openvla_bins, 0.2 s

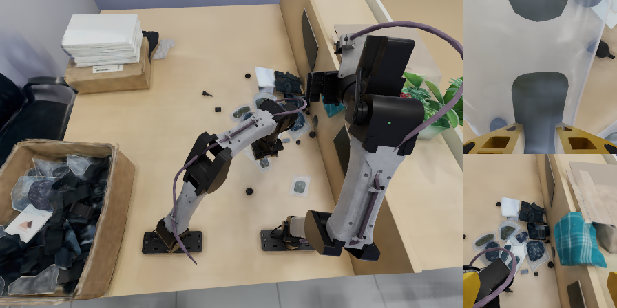R 242 -169 552, 10 -49 87, 99 -3 -13, 94. L 115 7 883, -3 48 87, 97 -19 14, 19. Camera 881, 1 -47 -88

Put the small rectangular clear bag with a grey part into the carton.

128 128 128 128 128 128 255 128 128 128 128 128 128 0
